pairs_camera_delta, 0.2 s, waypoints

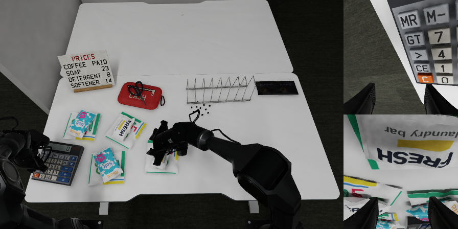R -76 121 820, -52 31 80, -15 89 -44, 52. L -540 190 808, -36 52 77, 86 51 6, 51. Camera 861, -2 -48 -88

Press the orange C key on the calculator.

R: position x=-12 y=+8 z=+6 rotation rx=-1.6 ry=+0.4 rz=+2.1 grip=+1 | L: position x=-11 y=+9 z=+0 rotation rx=-1.0 ry=+0.0 rz=+2.3 grip=+1
